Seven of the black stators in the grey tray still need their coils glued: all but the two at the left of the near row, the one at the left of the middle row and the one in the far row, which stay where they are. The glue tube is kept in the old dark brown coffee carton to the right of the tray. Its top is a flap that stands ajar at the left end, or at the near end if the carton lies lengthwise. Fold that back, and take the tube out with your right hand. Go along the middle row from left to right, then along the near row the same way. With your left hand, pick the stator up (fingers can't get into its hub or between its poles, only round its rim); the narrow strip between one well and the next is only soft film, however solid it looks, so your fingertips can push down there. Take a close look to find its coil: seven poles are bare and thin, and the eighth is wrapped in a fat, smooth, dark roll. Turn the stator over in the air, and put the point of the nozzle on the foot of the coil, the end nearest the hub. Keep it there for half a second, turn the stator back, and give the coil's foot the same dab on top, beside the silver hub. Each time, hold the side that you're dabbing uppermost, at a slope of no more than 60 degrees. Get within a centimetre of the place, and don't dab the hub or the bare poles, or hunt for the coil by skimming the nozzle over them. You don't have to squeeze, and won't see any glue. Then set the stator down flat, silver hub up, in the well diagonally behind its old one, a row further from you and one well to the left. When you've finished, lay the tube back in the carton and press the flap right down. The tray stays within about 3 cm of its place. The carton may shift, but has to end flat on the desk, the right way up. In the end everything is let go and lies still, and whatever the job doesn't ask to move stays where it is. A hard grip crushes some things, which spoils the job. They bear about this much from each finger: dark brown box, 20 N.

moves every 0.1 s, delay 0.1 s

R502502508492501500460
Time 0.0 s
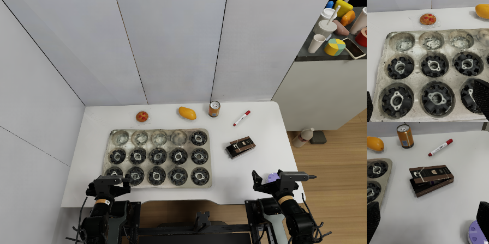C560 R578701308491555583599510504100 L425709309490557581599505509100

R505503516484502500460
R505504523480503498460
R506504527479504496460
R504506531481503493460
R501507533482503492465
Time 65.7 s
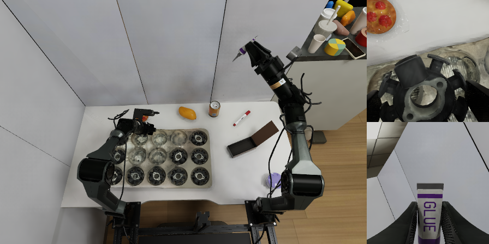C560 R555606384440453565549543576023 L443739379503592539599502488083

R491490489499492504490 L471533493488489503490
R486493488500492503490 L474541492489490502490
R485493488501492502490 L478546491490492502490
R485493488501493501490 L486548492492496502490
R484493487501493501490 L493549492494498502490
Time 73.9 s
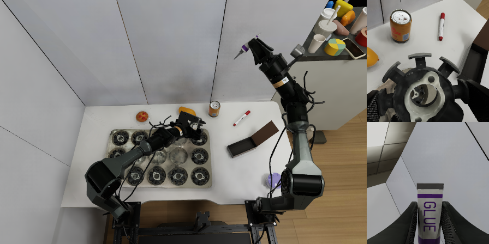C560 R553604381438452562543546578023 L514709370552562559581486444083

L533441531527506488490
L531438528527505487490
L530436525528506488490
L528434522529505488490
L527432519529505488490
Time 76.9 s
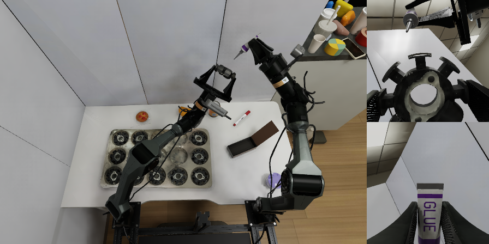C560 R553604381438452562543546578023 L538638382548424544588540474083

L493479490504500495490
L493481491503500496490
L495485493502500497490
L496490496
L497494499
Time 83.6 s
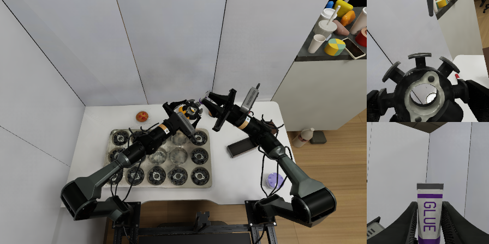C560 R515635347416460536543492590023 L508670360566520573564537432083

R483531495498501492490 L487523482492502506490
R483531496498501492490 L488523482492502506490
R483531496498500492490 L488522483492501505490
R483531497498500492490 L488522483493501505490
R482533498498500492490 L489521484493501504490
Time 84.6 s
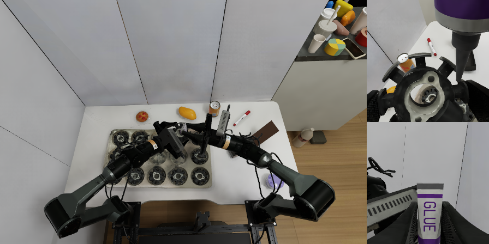C560 R497657330405476520522491597023 L497686344564544563557527423083

R492523511499504494490 L499507496
R494522515499505496490 L501503499
R494524517499506496490 L502501501
R495522517499506498490 L501501502
R497515516500506498490 L501501502
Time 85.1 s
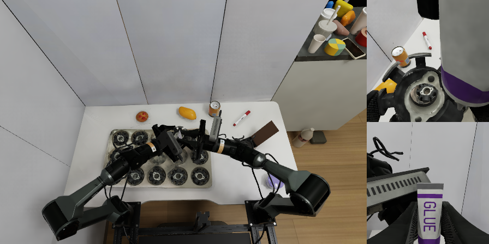C560 R493665329404480518521490597023 L496688343564547561556526421083

R498513516500505499490 L502501502
R499512516500505499490 L502501502
R499513516499505499490 L501501502
R499511515499505498490 L501501502
R502510516500505498490 L501501502
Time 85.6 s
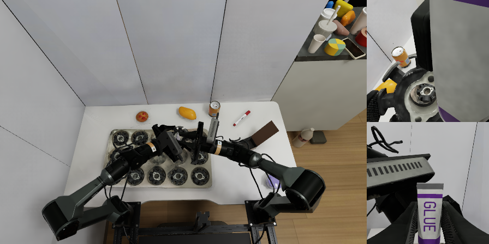C560 R492668329404480518521490597023 L496688343564546561556527421083

R504510518500505498490
R506511520500505498490
R506511520499506498490
R505510518500505498490
R503509516500505498490
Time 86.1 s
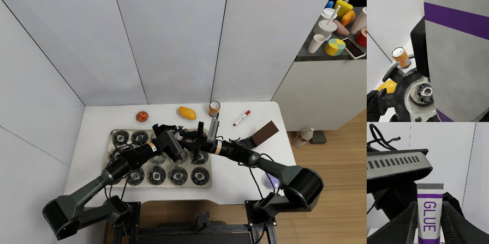C560 R492670330404479519521491597023 L497688343564546561556527421083

R503507516500505498490
R503507515500505497490
R503506515500505498490
R503506516500505498490
R502506513500504498490
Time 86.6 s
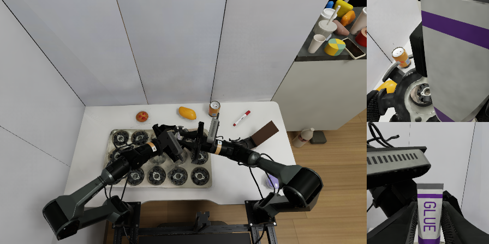C560 R493671332404480520522490597023 L497688343564546561556527421083

R502503510500503498490
R501502508500503499490
R501501507500503499490
R501502506
R501502505
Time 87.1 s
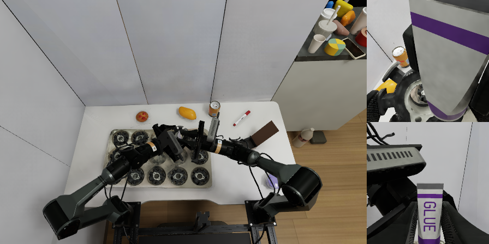C560 R493671333404480521523490597023 L497688343564546561556527422083

R501503504
R501503504
R501502503
R501502502
R501502502
R500501502
R502487501
R504472501500500500490
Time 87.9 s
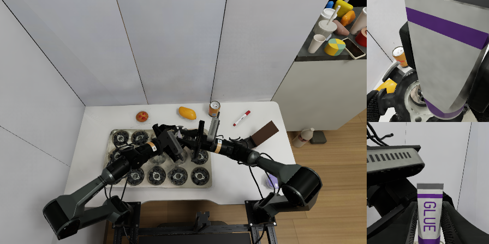C560 R493670333405480522524490597023 L497688344564546562556527422083

R510462504 L499506505497497500490
R514458503 L498513511493495501490
R515455498499495501490 L497519516490493502490
R508467491498494502490 L498516514492494503490
R508468493497495504490 L497518516491493503490
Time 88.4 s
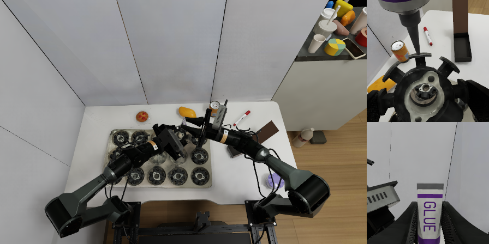C560 R499657341406482528530490595023 L496692346560552561560520423083

R510467499496496505490 L495521519490491503490
R511467502496497505490 L494521520490492503490
R512467504495497506490 L492526522488490504490
R512469507494498507490 L490529524486488504490
R513469510494499509490 L488532526485485504490
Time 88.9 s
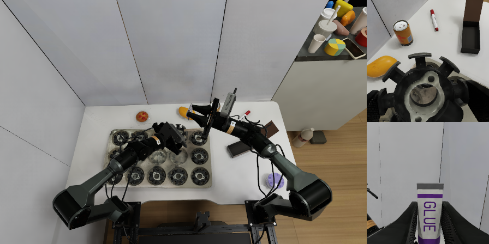C560 R505647349409479535536496593023 L494701353551562559569511428083

R513470511493499509490 L485535526485485505490
R514472512493499509490 L483535525485485505490
R515472513492498510490 L482535524485485504490
R516472512492498510490 L480534523485484504490
R516472511493498511490 L479534522486484505490
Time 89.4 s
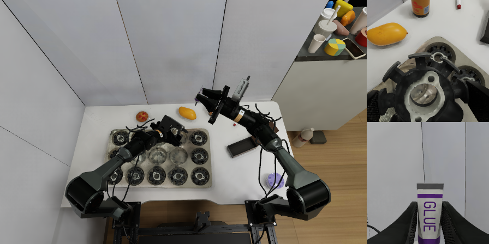C560 R515637361415473544544508589023 L487715363536576553582501443083

R517472510493498511490 L478535520486483505490
R517472509494498511490 L476535519487483505490
R518471509494498511490 L474535518487483505490
R519470508494497511490 L473534517487483506490
R520471507494497511490 L472534515487483506490
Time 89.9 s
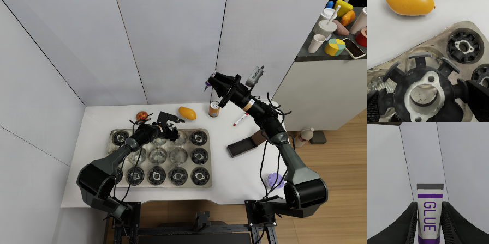C560 R526627370422467553549520585023 L478728371521587545593496464083

R520471506495497511490 L471535514487482506490
R520472504495497511490 L470535512488482506490
R520472504496497511490 L469535511488482506490
R520472503496496511490 L469535509489483506490
R521472502496496511490 L471536508490484506490
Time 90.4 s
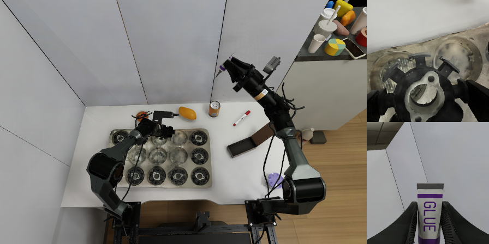C560 R540616378431459560550533580023 L466743376505594533600498490083

R521472500496496511490 L476539504492488506490
R521472499497496511490 L481542502494492505490
R522471498497496511490 L488542501496496504490
R523471498497495511490 L492543500498498503490
R512480495498494508490 L494538499
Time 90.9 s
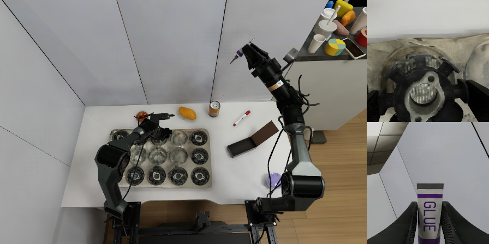C560 R553607382439454564549542576023 L462756377499596528600501499083

R500489493499493505490 L494534498
R490495491500493502490 L494528498
R488496490500493501490 L494526498
R487495489500493501490 L494519497
R487495489500493501490 L493513497
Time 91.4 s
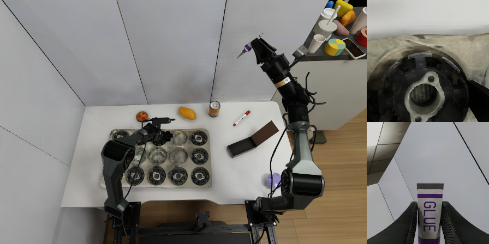C560 R556605383441452565547545576023 L462766378499596529600501500083

R488496490501494501490 L493508496498500502514
R490497491501495500490 L493507496498500502511
R493497493501497499490 L493507495498500502507
R496498495 L492508495497500502500
R498498497 L493507494497500502500
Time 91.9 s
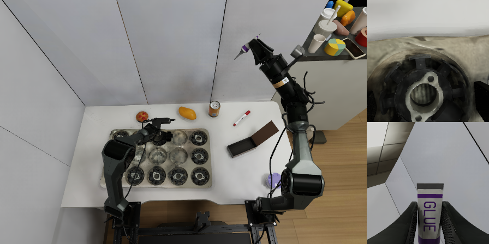C560 R554604381438452562542546578023 L462766379499596530600501500093

R499499498 L495506495497500502500
L499491495497501502500
L501475497498502502500
L504462499498503501500
L516465499499510501507
